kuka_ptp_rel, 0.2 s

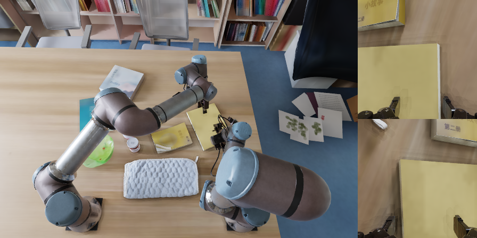R joints 71 -93 154 -166 -77 53, 378 -286 25, 32 13 -94, 88 33 34, 88. L joints 43 -29 42 -92 -113 25, 568 -214 26, -41 -15 -90, 85 31 -43, 66. Camera -88 -49 1037, 50 -2 -86, 0 -100 2

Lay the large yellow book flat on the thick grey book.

R: PTP_REL {A1 0.08, A2 0.34, A3 -0.18, A4 -0.17, A5 -0.02, A6 0.08}
L: PTP_REL {A1 -0.09, A2 -0.11, A3 0.39, A4 -0.28, A5 -0.02, A6 -0.09}
L: GRIP(65.5)
